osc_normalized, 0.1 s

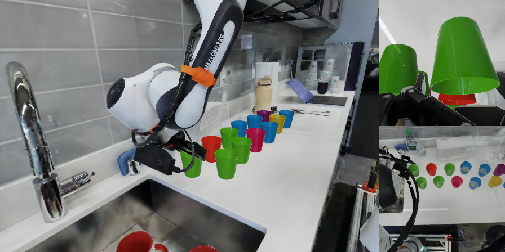R 509 2 70, -1 -71 -70, 100 0 -1, 88. Camera 103 470 375, 63 -71 -31, -75 -66 -4

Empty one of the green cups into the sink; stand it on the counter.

[0.002, 0.000, 0.001, 0.000, 0.000, 0.000, -0.08]
